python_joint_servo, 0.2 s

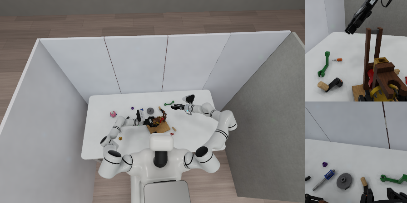R joints 54 66 -170 -65 6 -25 104, 481 -172 159, 46 57 -68, 50 -80 -33, 32. L joints -37 -111 -68 -39 -113 55 285, 377 -18 84, 20 -84 -51, -97 -23 0, 55. Camera -120 43 1356, 48 -3 -88, -4 -100 1
right.servo_j([0.936, 1.151, -2.963, -1.137, 0.112, -0.429, 1.813])
right.gripper.move(0.032)
left.servo_j([-0.652, -1.937, -1.195, -0.676, -1.977, 0.960, 4.979])
left.gripper.move(0.055)

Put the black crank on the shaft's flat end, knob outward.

right.servo_j([0.888, 1.245, -2.886, -1.095, -0.099, -0.351, 1.845])
left.gripper.move(0.013)
